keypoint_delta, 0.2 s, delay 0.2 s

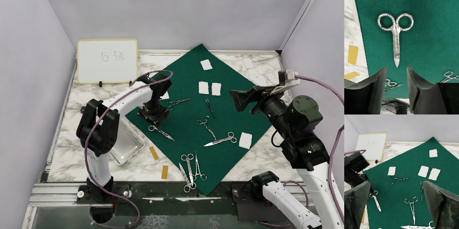R 235 583 421, -41 6 91, 88 28 38, 88. L -42 875 449, 0 100 1, 59 0 80, 35. Camera 946, 1 87 49, 100 -1 0

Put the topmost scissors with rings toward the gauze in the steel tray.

R500500500 L501501499496502494496499495
